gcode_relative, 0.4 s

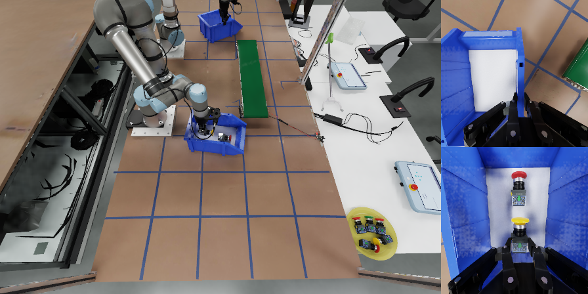R 317 -510 86, 0 0 -100, -14 -99 0, 40. L 449 515 134, 0 0 -100, 50 -87 1, 17. Camera 408 -1133 1016, 1 49 -87, 100 -1 0

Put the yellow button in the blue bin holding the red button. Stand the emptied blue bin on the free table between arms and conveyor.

T1 G91 G1 X0.0 Y-0.3 Z-9.6 A0.0 B0.0 C0.0 S70.4
T2 G91 G1 X0.0 Y0.0 Z0.0 A0.0 B0.0 C0.0 S0.0
